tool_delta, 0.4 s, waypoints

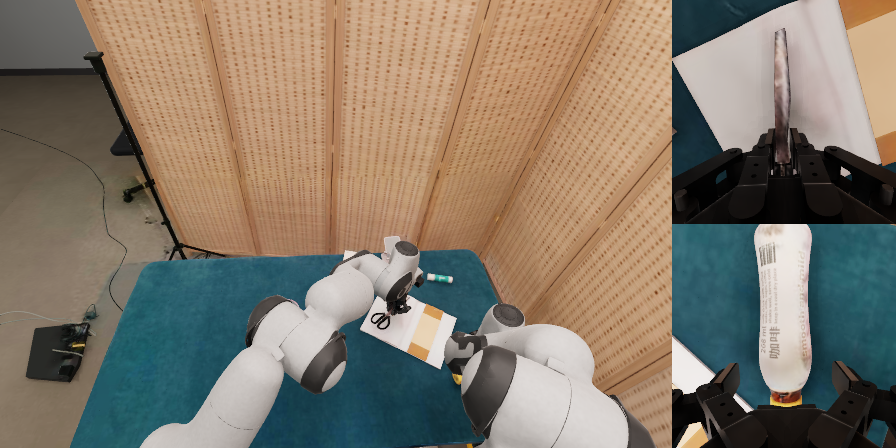R 469 1048 427, 13 99 4, 30 0 -95, 85. L 226 1084 634, 1 100 -2, 65 -2 -76, 14. Camera 1141, 2 72 70, 100 -2 0

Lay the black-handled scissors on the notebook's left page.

R500500500500500500499 L507495532503500495486
